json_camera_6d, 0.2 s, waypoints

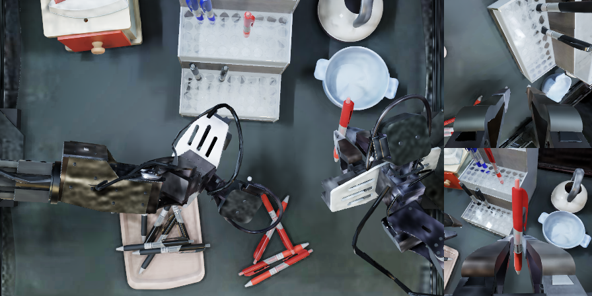R 171 -17 609, -33 -65 68, 93 -34 13, 9. L -2 -13 704, 41 -27 87, 41 -80 -44, 19. Camera 852, 1 -2 -100
{"right": {"position": [0.171, -0.017, 0.609], "rotation": [-0.146, -0.680, -0.719, 0.932, -0.337, 0.130], "gripper": 0.009}, "left": {"position": [-0.002, -0.013, 0.704], "rotation": [-0.813, -0.541, 0.215, 0.415, -0.798, -0.438], "gripper": 0.019}}

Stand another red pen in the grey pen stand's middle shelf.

{"right": {"position": [0.164, -0.052, 0.600], "rotation": [-0.174, -0.559, -0.811, 0.902, -0.421, 0.096], "gripper": 0.000}, "left": {"position": [0.002, 0.012, 0.713], "rotation": [-0.769, -0.624, 0.139, 0.529, -0.743, -0.411], "gripper": 0.018}}
